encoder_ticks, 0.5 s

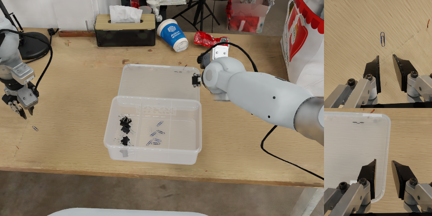R joints 38 71 -97 59 139 -19 24, 805 -124 80, 65 10 -75, 8 -100 -6, 24. L joints -39 -62 105 -34 -24 -39 71, 665 407 58, 5 7 -100, -78 63 0, 18. Camera 8 -15 865, 66 1 -75, 4 -100 1
2484,2854,950,2714,3635,1828,2319,24,1602,1344,3241,1662,1776,1605,2853,18

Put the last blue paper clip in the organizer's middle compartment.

2449,2877,954,2650,3637,1833,2294,25,1602,1344,3241,1662,1776,1605,2853,18
